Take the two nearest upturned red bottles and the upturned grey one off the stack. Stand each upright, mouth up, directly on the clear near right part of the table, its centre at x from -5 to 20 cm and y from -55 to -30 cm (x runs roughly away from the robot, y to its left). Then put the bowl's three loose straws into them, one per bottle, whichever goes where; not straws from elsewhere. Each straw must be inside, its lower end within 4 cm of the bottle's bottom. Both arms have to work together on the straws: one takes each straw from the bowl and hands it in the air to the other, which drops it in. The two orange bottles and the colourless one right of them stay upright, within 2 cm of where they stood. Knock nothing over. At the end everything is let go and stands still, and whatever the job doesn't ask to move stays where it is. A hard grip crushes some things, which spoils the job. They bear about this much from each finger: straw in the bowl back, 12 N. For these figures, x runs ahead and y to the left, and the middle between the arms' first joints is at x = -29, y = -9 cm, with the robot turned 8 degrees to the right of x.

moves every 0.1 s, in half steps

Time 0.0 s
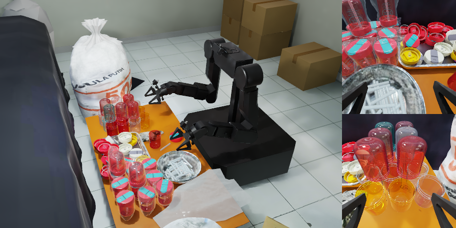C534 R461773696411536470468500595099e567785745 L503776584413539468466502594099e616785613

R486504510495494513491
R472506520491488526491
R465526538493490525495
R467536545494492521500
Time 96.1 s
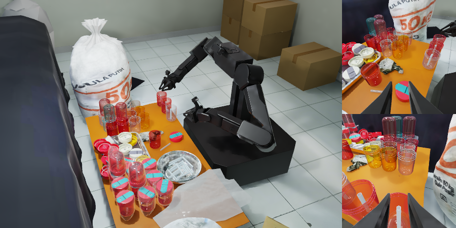C534 R482781742430527434431500573027e563721812 L519757631425532557560500580024e612739551

R496498494
R496496492
R497498497
hold
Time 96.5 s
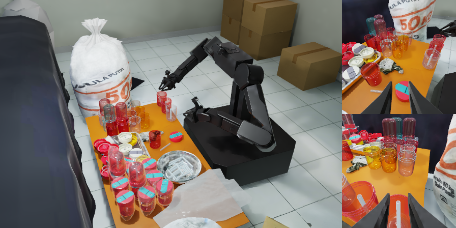C534 R482781741430526434431500573027e563722812 L519757631425532557560500580024e612739551

R499482497
R501464498
R503430497
R510412495
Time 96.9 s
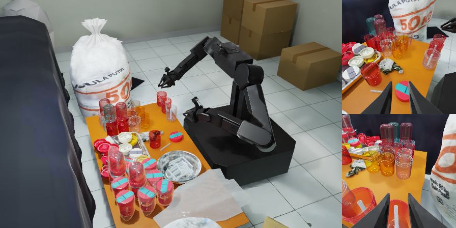C534 R481773742428526435433500574027e565717813 L519757631425532557560500580024e612739551

R519398500
R530396506e562448511
R527440503e549476505
R511472500
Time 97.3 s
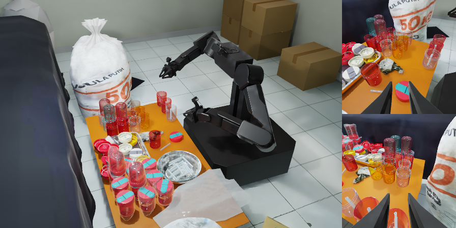C534 R483757744429525434432498573027e572708815 L519757631425532557560500580024e612739551

R508500494
R508500494
R508500494
R508502496
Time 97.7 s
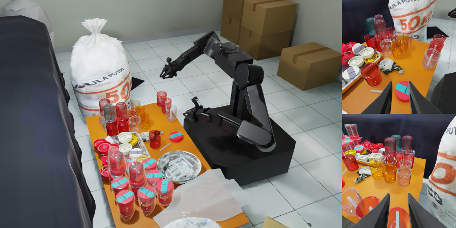C534 R484758744429525434432499573027e572708815 L519757631425532557560500580024e612739551

R503500497
hold
hold
hold
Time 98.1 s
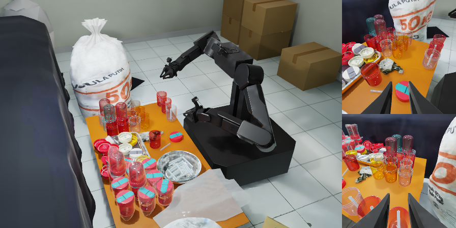C534 R484758743430526434431500573027e573708815 L519757631425532557560500580024e612739551

hold
hold
hold
hold
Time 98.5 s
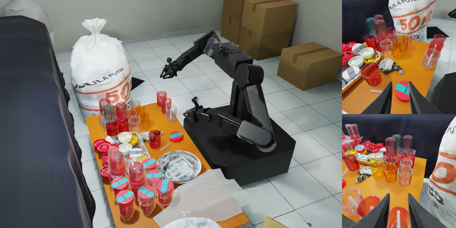C534 R484758743430526434431500573027e573708815 L519757631425532557560500580024e612739551

hold
hold
hold
hold
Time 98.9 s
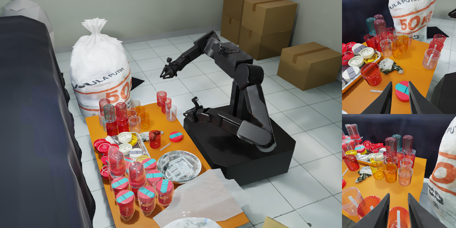C534 R484758743430526434431500573027e573708815 L519757631425532557560500580024e612739551

hold
hold
hold
hold
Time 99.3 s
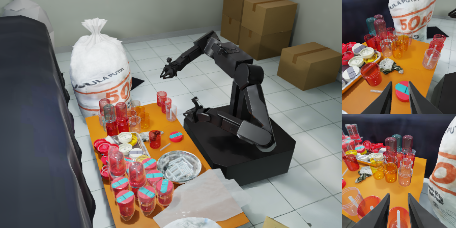C534 R484758743430526434431500573027e573708815 L519757631425532557560500580024e612739551

done
